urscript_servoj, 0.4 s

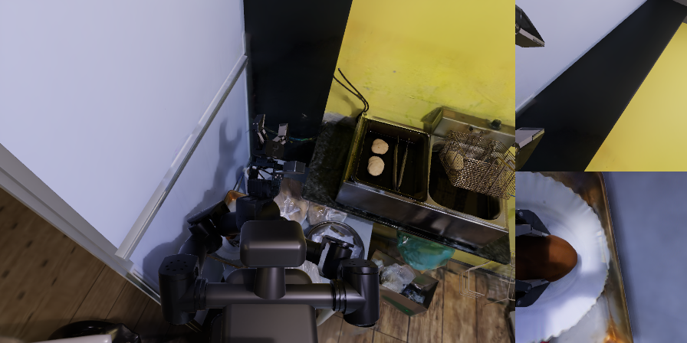R joints -30 -9 70 -83 -39 47 -12, 366 136 47, 33 51 -79, 84 -55 0, 50. L joints -47 2 -58 -130 -64 71 -14, 471 -14 729, 86 -14 49, 28 -68 -67, 96. Camera -170 27 1415, 55 0 -84, 1 -100 0
servoj([-0.5231, -0.1647, 1.2262, -1.4458, -0.6857, 0.8140, -0.2069]) # right
rq_move(135) # right
servoj([-0.8220, 0.0364, -1.0074, -2.2683, -1.1162, 1.2439, -0.2424]) # left
rq_move(26) # left

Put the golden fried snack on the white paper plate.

servoj([-0.5234, -0.1437, 1.2393, -1.3903, -0.6683, 0.7793, -0.1918]) # right
rq_move(89) # right
